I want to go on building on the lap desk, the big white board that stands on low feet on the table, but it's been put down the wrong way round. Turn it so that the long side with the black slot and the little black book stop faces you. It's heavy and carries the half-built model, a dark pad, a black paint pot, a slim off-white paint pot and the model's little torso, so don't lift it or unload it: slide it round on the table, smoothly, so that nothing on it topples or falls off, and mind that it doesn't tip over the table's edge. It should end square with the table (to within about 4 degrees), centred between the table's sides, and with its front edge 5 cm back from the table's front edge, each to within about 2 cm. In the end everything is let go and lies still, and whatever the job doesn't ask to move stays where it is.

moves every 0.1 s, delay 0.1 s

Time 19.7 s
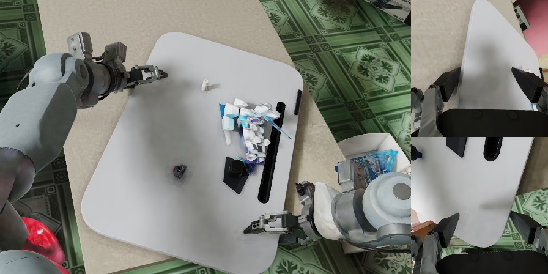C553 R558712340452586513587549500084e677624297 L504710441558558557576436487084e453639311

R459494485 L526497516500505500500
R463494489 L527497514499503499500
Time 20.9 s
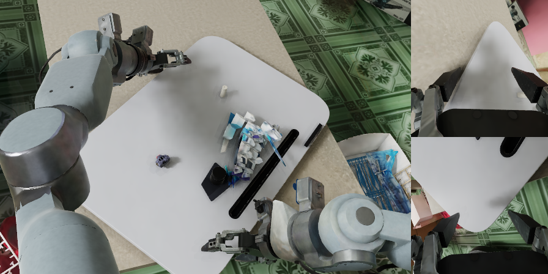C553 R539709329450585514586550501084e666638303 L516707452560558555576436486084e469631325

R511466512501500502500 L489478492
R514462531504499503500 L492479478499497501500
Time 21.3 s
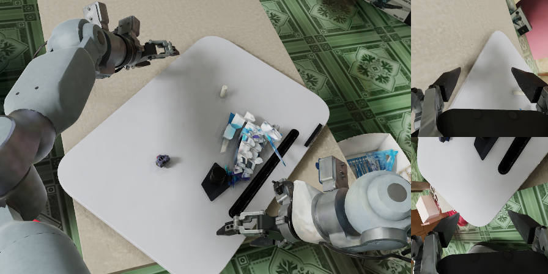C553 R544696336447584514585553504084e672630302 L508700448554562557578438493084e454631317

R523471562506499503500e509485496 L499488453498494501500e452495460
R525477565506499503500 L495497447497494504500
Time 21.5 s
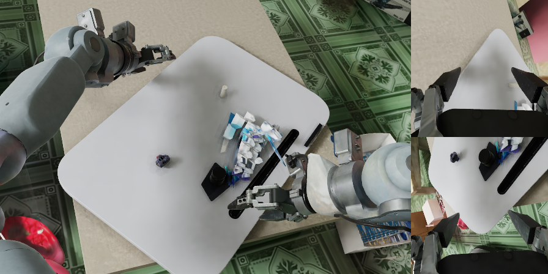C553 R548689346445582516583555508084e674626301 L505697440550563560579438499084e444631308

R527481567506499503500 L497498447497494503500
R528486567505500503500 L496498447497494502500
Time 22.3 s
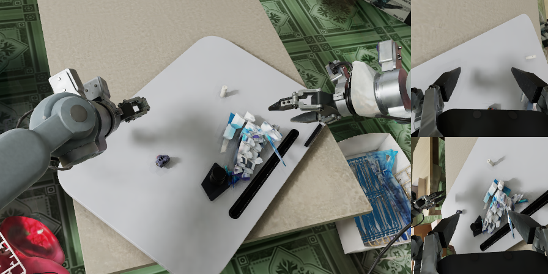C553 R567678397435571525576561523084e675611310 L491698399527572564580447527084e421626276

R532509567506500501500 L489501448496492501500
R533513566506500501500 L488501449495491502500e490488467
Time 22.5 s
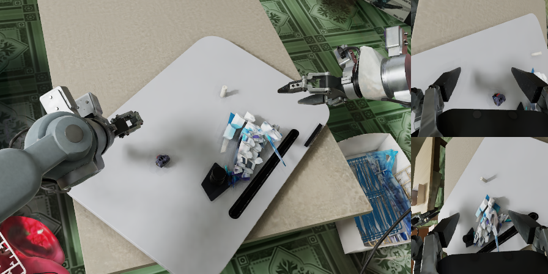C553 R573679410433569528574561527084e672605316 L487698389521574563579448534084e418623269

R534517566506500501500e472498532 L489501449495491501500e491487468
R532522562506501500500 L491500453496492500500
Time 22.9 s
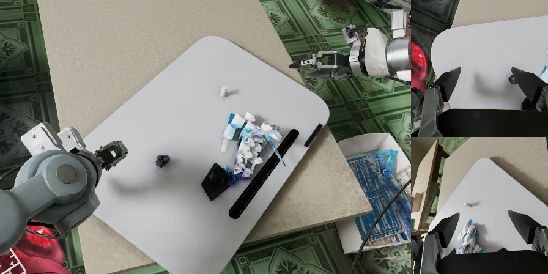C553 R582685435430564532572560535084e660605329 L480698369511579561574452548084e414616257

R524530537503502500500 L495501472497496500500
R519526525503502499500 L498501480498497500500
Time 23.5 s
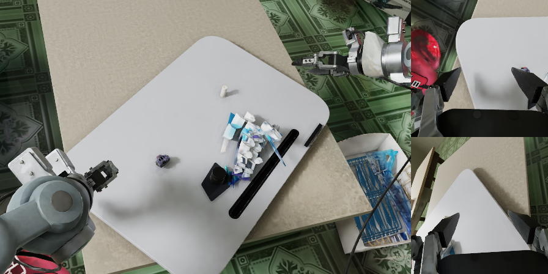C553 R589697448430562535571560537084e643613339 L477698359507580559571455554084e412610252

L501501498
hold
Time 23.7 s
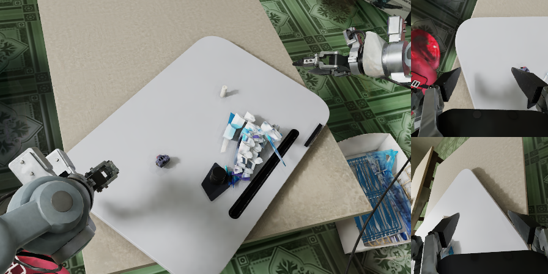C553 R590697448430562535572559537084e643613339 L477698359507580559571455554084e412610252

hold
hold
hold
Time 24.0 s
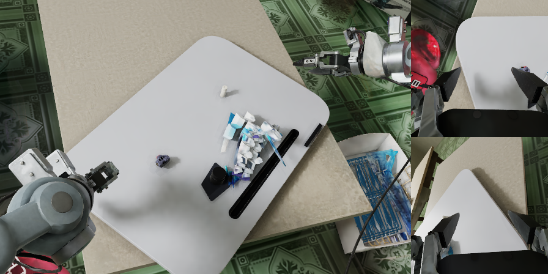C553 R590697448430562536572559537084e643613339 L477698358507581559571455554084e412610251

hold
R498511500 L500511499
R496522500 L499522498
R496531496 L499530497
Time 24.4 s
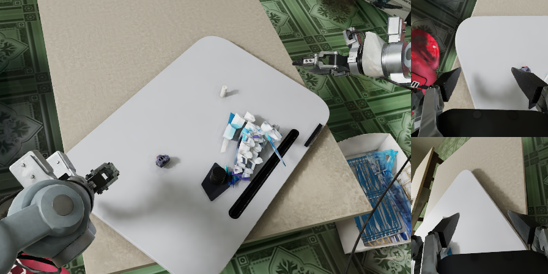C553 R589699449430562536571559538084e641615339 L478701359507580560571454553084e413611252

R498531496 L500529500499499500500
R499521494 L503520504
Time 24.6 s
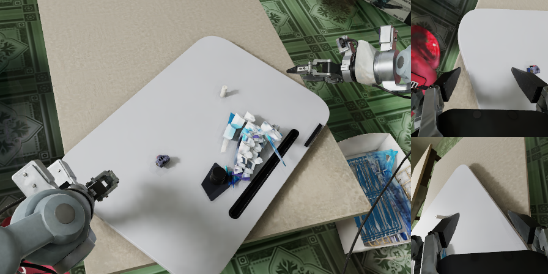C553 R588705448430562535571559538084e638618340 L478706358507580559571454553084e413613253

R497512492 L504511507
R496503491500499501500 L503504509
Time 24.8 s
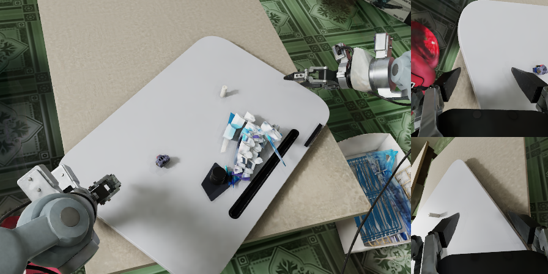C553 R588709447431563536572558537084e637620339 L479710359507581559571454554084e414616254

R494501489 L502501510
R499500487500498501500 L498500512501500501500
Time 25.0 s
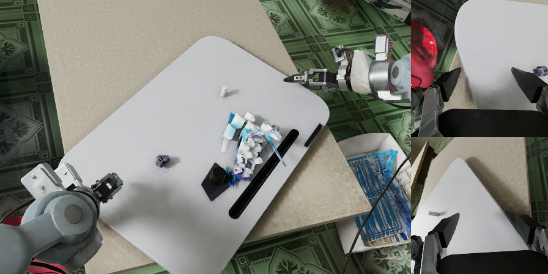C553 R588710446431562536572558538084e640620338 L479711360507581559571455554084e414618255

R500500483500497501500 L494499514502500502500
R504501480 L491499517503500502500
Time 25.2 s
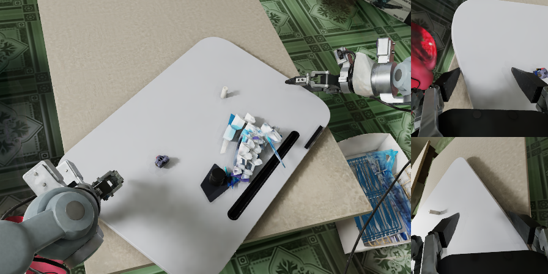C553 R589709444430562536571558539084e643619337 L479711362506581559571455554084e415619256

R506502478500497501500e520490491 L490498521504501502500
R508502473500499501500e526487486 L488497526505502503500
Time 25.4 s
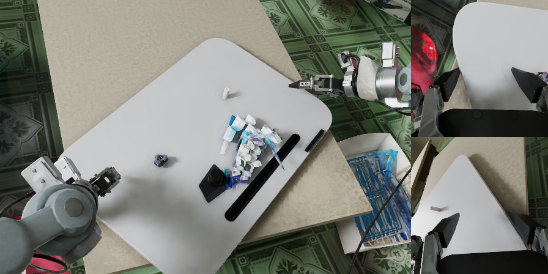C553 R591709441430561536571558540084e647617335 L477712365505580560572456553084e415620257

R510503469499501500500 L487496531506502503500
R509502466498503501500 L487496533506503502500
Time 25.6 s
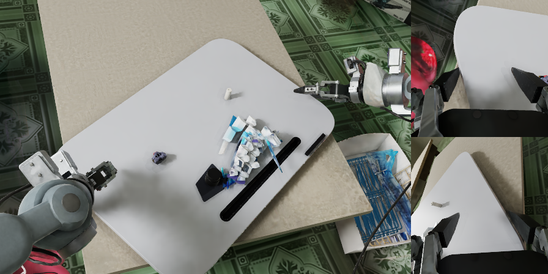C553 R594709437430561537571558540084e653614332 L474712370504578562574456550084e415621258

R505501466498504501500 L487496534506503502500
R502500464498505501500 L488496536505503502500e506513508
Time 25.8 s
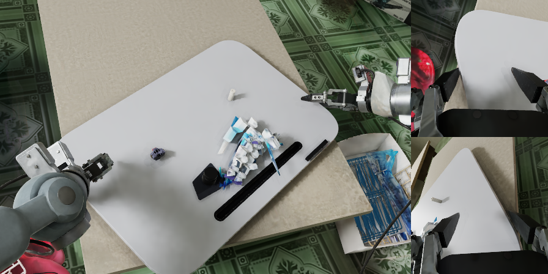C553 R598710431432562539573557537084e660612327 L472712375505576565576455547084e416622259

R501499464498506501500 L490496536505504502500e506514509
R499499464497505501500 L491495536505504501500
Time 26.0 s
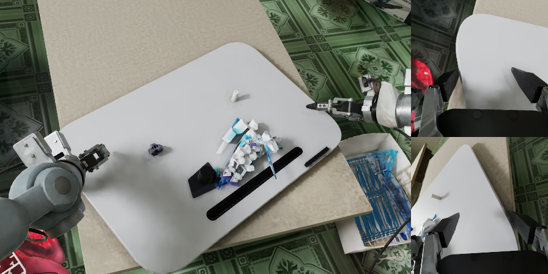C553 R601710425435563543576557532084e667609321 L470712382505574567578455543084e417624261

R496500463497505502500 L493496536504504501500
R495499463497505502500 L494495537504505501500
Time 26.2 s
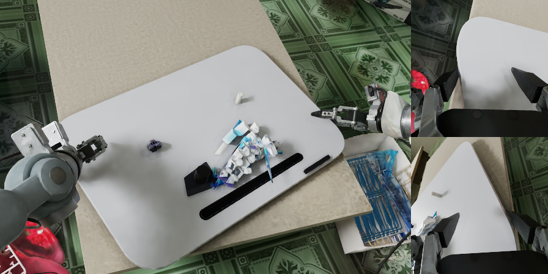C553 R603710420437563545577557527084e672607315 L468712388507573568580455540084e418626263

R495499462497505501500 L496494537504506501500
R492498465497504501500e516498473 L498494535504505500500
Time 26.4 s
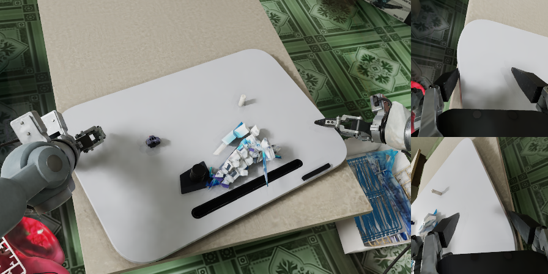C553 R605710413440564548579557522084e676606310 L467712394509572569582456535084e419628266

R490498467497503502500e513499476 L499494533503505500500
R490497473498503502500 L501495528502505500500
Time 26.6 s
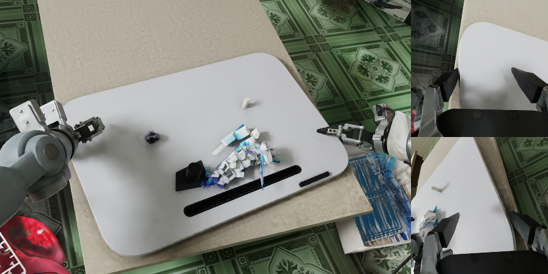C553 R606710407442565549580557518084e679605304 L466712401511570570584455531084e421629270

R490497477498502501500 L503494524502504500500e508510512
R490497482 L504495518502503499500e507509508
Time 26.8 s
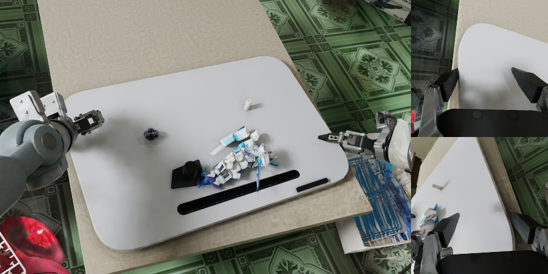C553 R606710402444566550581557515084e681604301 L466712405513570570585456528084e422631272

R490496487499500502500 L504494515502502498500
R496496494 L499495508
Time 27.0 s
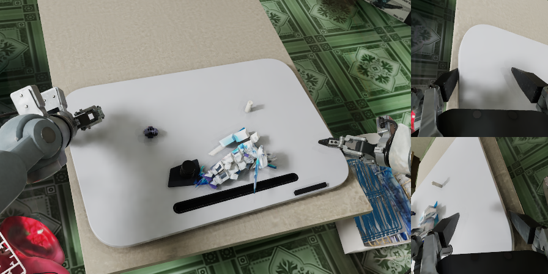C553 R605710400444567550581557513084e682604299 L465712408514570570586456527084e423632274

R503497499 L493495502
R503497501 L494495501
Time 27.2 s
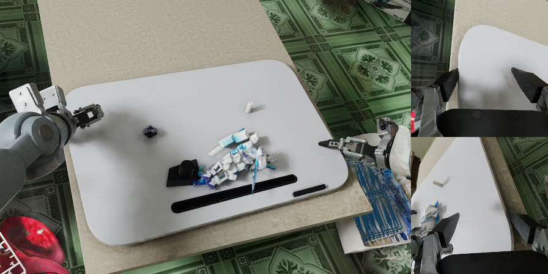C553 R605710399444566549580558513084e682603298 L465712409515569571585455525084e423632274

R502498501 L497497501
hold
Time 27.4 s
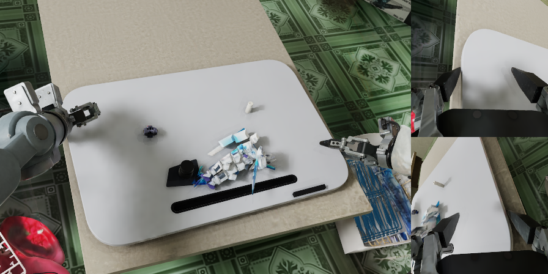C553 R606710399443566549580559514084e682603298 L464711409516569571585455525084e423632273

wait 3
R505497502 L495497499
R510495503 L490494498
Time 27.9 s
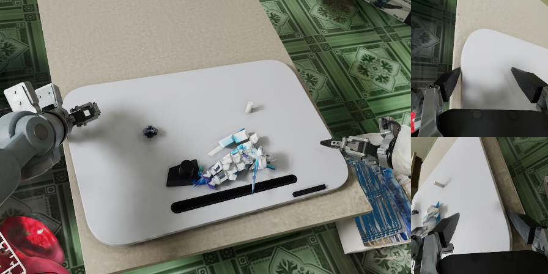C553 R606709399443566549579559514084e682603298 L464711409516569571585454525084e422631273

R513484503 L487483496
R513475501 L489473494
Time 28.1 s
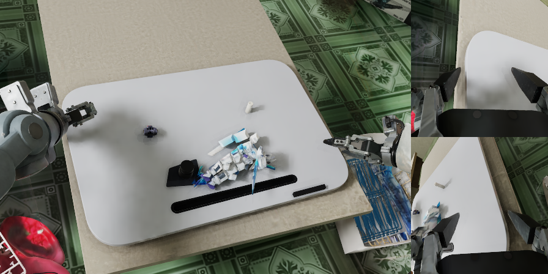C553 R608708399443566549580559514084e683602297 L462710408516569571585454525084e421630272

R508466498 L492462493
R504464493 L495459490
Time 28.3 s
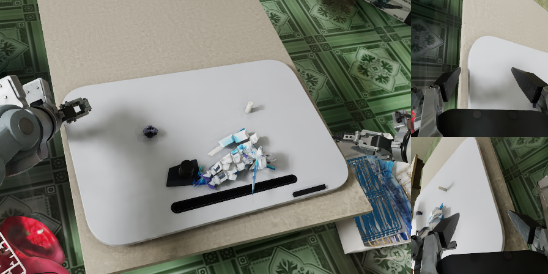C553 R611702399443566549580559513084e684600293 L459704406516569571585454526084e419627269

R502470491 L498465490
R501477492 L499473491
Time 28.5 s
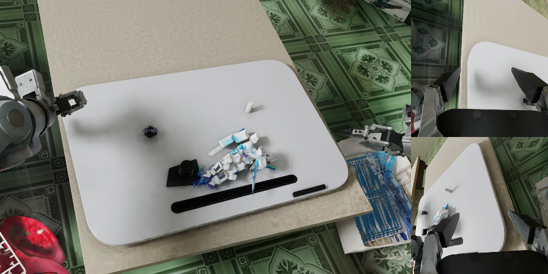C553 R613695398443566549580559513084e686598289 L458696404516569571585454526084e417623267

R499489495 L500486495
R498496498 L500494499
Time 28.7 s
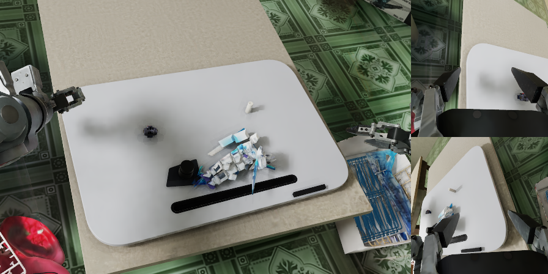C553 R613691396443566549580559514084e687596286 L458692402516569571585454525084e416621265

R498500499
hold
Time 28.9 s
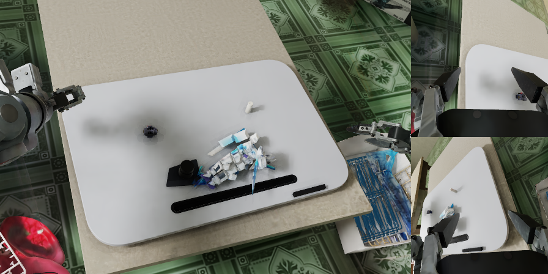C553 R613691396443566549580559514084e687596286 L458691402516568571585454525084e416620264

hold
hold
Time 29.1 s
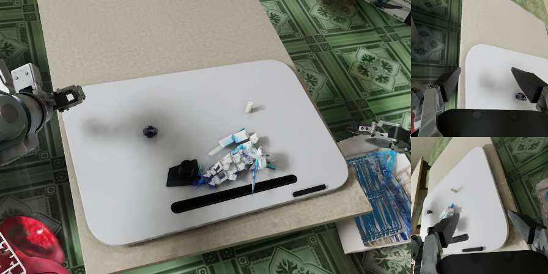C553 R613691396443566549580559514084e687596286 L458691402516568571585454525084e416620264

hold
hold
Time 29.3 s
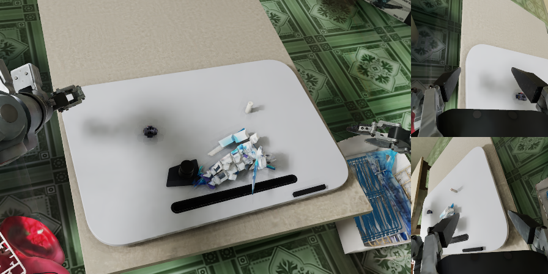C553 R613691396443566549580559514084e687596286 L458691402516569571585454525084e416620264

hold
hold
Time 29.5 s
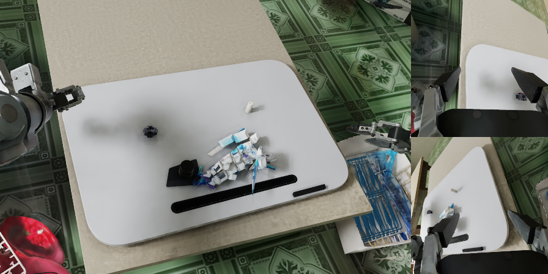C553 R613691396443566549580559514084e687596286 L458691402516569571585454525084e416620264

hold
hold
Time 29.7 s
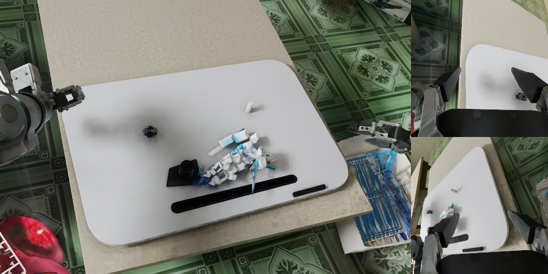C553 R613691396443566549580559514084e687596286 L458691402516569571585454525084e416620264

hold
hold
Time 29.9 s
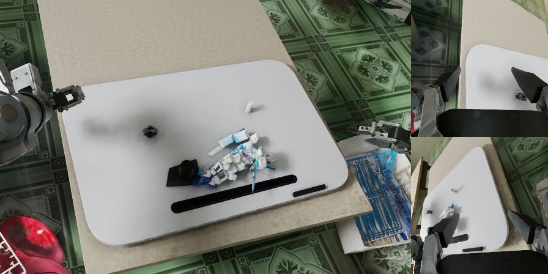C553 R613691396443566549580559514084e687596286 L458691402516569571585454525084e416620264

hold
hold
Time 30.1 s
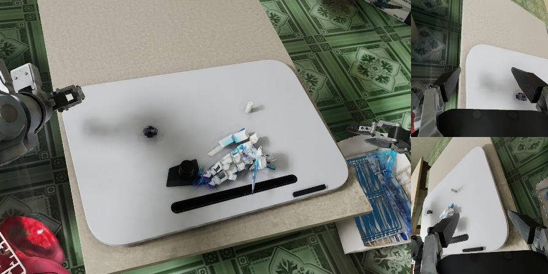C553 R613691396443566549580559514084e687596286 L458691402516569571585454525084e416620264

done
